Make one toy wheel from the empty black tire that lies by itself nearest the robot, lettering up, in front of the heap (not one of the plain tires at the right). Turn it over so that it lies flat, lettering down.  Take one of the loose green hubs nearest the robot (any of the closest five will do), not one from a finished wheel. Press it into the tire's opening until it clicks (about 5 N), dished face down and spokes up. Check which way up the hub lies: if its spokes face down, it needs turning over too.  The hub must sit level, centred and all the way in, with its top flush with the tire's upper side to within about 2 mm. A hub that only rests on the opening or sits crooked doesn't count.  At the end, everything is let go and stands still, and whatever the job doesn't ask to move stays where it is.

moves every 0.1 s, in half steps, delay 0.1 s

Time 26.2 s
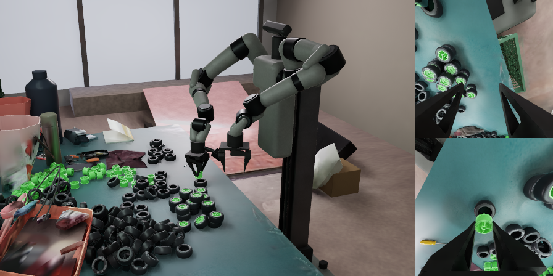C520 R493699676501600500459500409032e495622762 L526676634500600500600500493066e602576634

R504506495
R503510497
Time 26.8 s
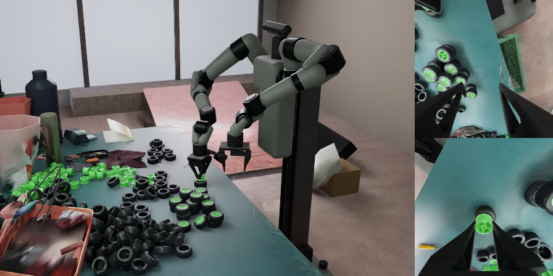C520 R495702675501600500459500409032e495623761 L526676634500600500600500493066e602576634

R498512499
R501510498
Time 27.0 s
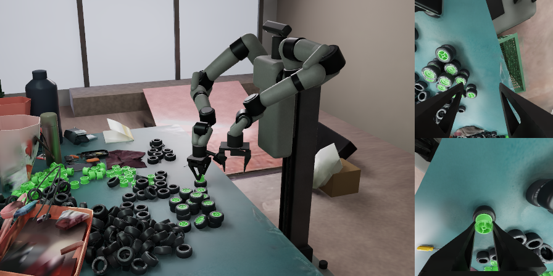C520 R494703675501600500458500409032e496624761 L526676634500600500600500493066e602576634

R501510498
R501506498500498500514
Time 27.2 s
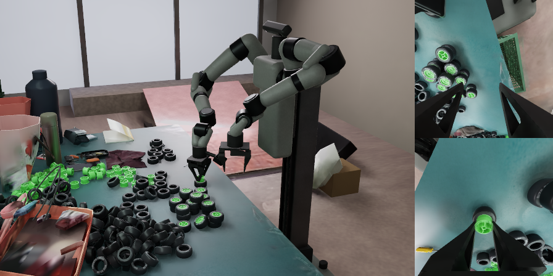C520 R494704675501600500458500409032e496625761 L526676634500600500600500493066e602576634

R500502500500498500512
R501500498500498500509
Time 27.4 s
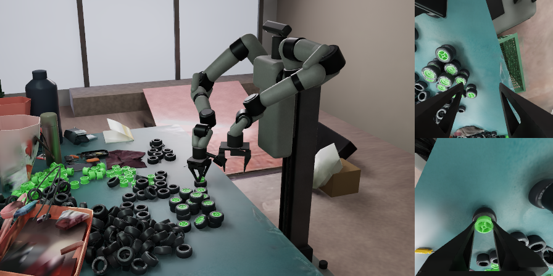C520 R494705675501600500458500409039e496625761 L526676634500600500600500493066e602576634

R501498498
hold
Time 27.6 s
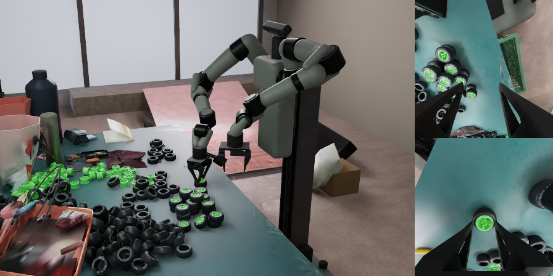C520 R494705675501600500458500409043e496625761 L526676634500600500600500493066e602576634

hold
R500494500
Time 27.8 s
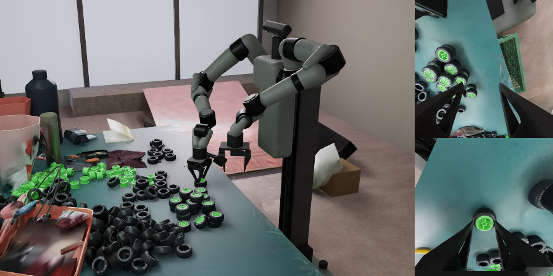C520 R494705675501600500458500409043e496625760 L526676634500600500600500493066e602576634

R500490500
R500486500
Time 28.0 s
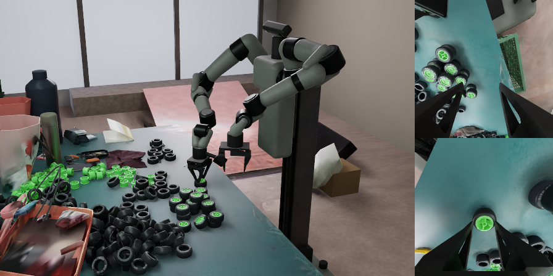C520 R495705675501600500458500409043e496625760 L526676634500600500600500493066e602576634

R499488502
R497488503
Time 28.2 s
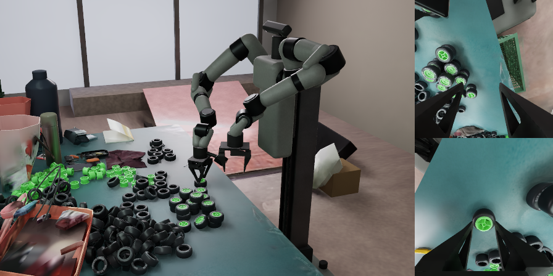C520 R495704675501600499459500409043e496625760 L526676634500600500600500493066e602576634

R496488505
R496484505
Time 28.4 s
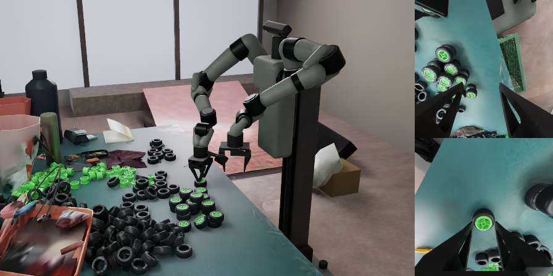C520 R495703674501600499460499409043e496624760 L526676634500600500600500493066e602576634

R495488507
R493492506502504501470
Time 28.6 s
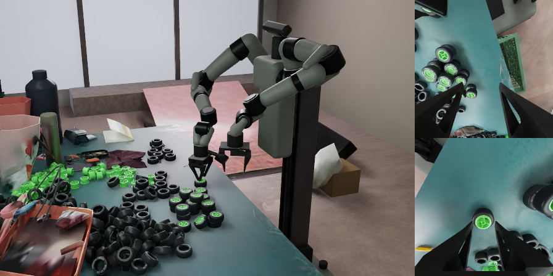C520 R495702674501600499460499408043e496624760 L526676634500600500600500493066e602576634

R493496508502504501470
R495498507502502501483
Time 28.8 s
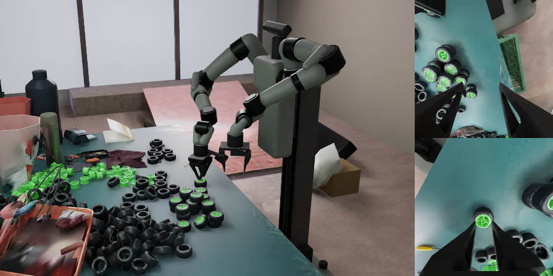C520 R495701674500600499459499409022e496624761 L526676634500600500600500493066e602576634

R495498507
R495498507
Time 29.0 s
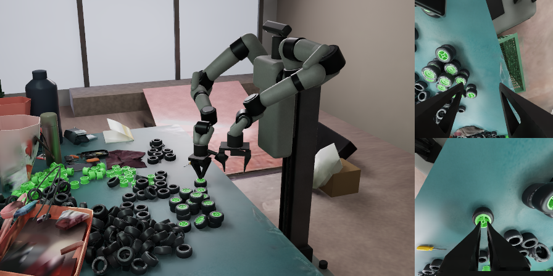C520 R495701674500600499459499409012e496624761 L526676634500600500600500493066e602576634

R496498505
hold
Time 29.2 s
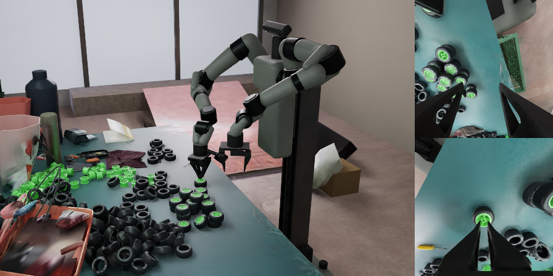C520 R495701675500600499459499409013e495623761 L526676634500600500600500493066e602576634

hold
R499504502
